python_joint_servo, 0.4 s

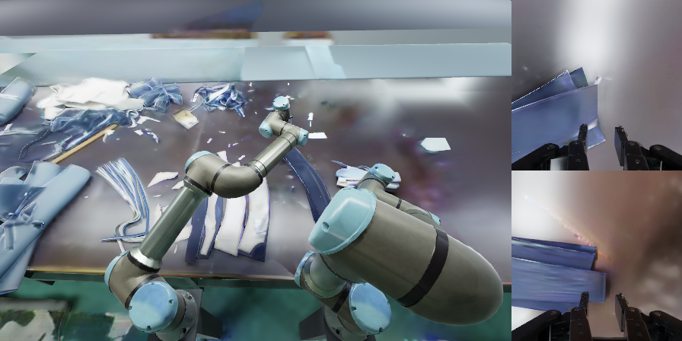R joints 53 -97 137 -119 -80 -141, 341 -332 69, -6 25 -97, -97 -25 0, 31. L joints 54 -22 27 -113 -92 47, 850 -163 72, 23 -20 -95, 97 15 20, 31. Camera -93 1 915, 65 2 -76, 1 -100 -2
right.servo_j([0.929, -1.692, 2.391, -2.074, -1.402, -2.468])
right.gripper.move(0.031)
left.servo_j([0.940, -0.376, 0.473, -1.975, -1.606, 0.825])
left.gripper.move(0.031)

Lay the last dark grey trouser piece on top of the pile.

right.servo_j([0.927, -1.722, 2.370, -2.024, -1.402, -2.469])
right.gripper.move(0.030)
left.servo_j([0.940, -0.384, 0.452, -1.947, -1.607, 0.825])
